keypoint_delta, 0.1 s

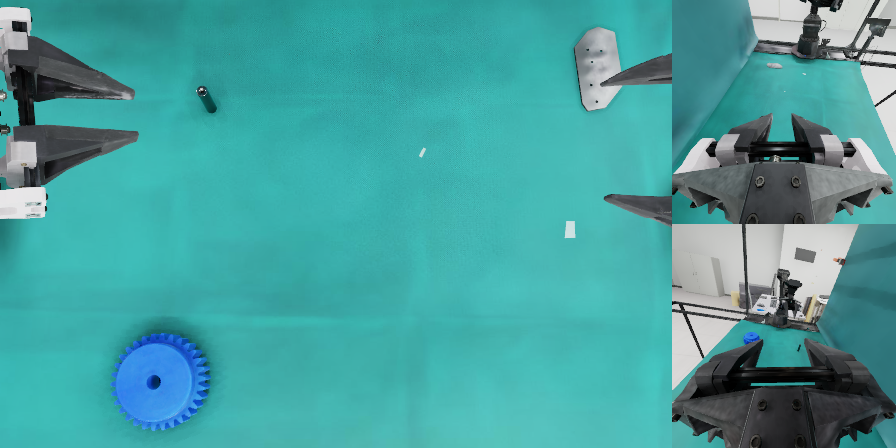R 185 388 133, -100 3 0, 0 -18 98, 70. L -174 470 183, 89 42 15, 17 -1 -99, 31. Camera 686, -1 98 20, 100 1 0

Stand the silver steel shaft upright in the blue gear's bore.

L519503522481533518475533508
